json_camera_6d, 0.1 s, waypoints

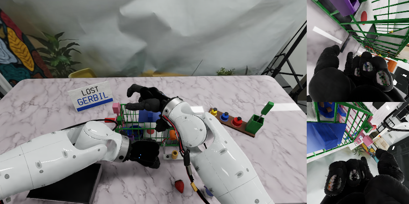R -81 -1 543, -97 19 16, 3 73 -69, 41, tips -9 -122 200, -11 -178 196, 4 -124 127, 12 -119 122, 28 -129 114. L -19 204 601, -1 40 92, 100 -1 1, 29, tips -27 136 186, -28 174 185, -11 135 117, 3 131 110, 8 131 91. Camera 615, 1 -69 -73
{"right": {"position": [-0.081, -0.001, 0.543], "rotation": [0.250, 0.661, 0.707, 0.026, 0.726, -0.688], "gripper": 0.041, "thumb": [-0.009, -0.122, 0.200], "index": [-0.011, -0.178, 0.196], "middle": [0.004, -0.124, 0.127], "ring": [0.012, -0.119, 0.122], "little": [0.028, -0.129, 0.114]}, "left": {"position": [-0.019, 0.204, 0.601], "rotation": [-0.009, -0.918, 0.397, 1.000, -0.006, 0.010], "gripper": 0.029, "thumb": [-0.027, 0.136, 0.186], "index": [-0.028, 0.174, 0.185], "middle": [-0.011, 0.135, 0.117], "ring": [0.003, 0.131, 0.110], "little": [0.008, 0.131, 0.091]}}

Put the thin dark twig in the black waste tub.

{"right": {"position": [-0.081, 0.000, 0.543], "rotation": [0.248, 0.661, 0.708, 0.028, 0.725, -0.688], "gripper": 0.040, "thumb": [-0.009, -0.122, 0.200], "index": [-0.011, -0.178, 0.196], "middle": [0.004, -0.124, 0.127], "ring": [0.012, -0.119, 0.122], "little": [0.028, -0.129, 0.114]}, "left": {"position": [-0.018, 0.213, 0.621], "rotation": [-0.011, -0.919, 0.393, 1.000, -0.005, 0.014], "gripper": 0.000, "thumb": [-0.016, 0.148, 0.179], "index": [-0.021, 0.162, 0.178], "middle": [-0.011, 0.135, 0.117], "ring": [0.003, 0.131, 0.110], "little": [0.008, 0.131, 0.091]}}
